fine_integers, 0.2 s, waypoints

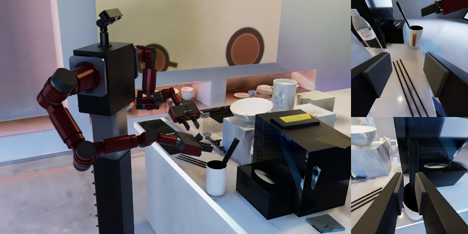R 605 -191 213, 77 55 -31, 58 -81 0, 16. L 448 69 198, 65 -63 -42, -70 -71 -1, 44. Camera 990 -1675 915, -32 88 -34, 94 34 0
60465,-19095,21303,-21747,-6927,-15828,1593,44810,6861,19839,21807,-8973,13891,4437

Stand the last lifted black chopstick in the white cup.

57221,-21874,22303,-21728,-6789,-15813,3281,44813,6861,19756,21803,-8978,13872,4438
